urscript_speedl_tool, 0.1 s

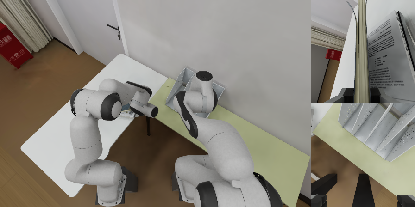R 190 862 446, -2 100 -1, 100 2 2, 78. L -203 1118 614, -63 56 54, 60 79 -12, 16. Camera 1244, -2 88 48, 100 2 0

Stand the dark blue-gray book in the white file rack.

speedl(in_tool([0.000, 0.000, 0.000, 0.00, 0.00, 0.00]), a=5) # right
rq_move(0) # right
speedl(in_tool([0.016, -0.055, -0.056, 0.00, 0.00, 0.00]), a=5) # left
rq_move(255) # left
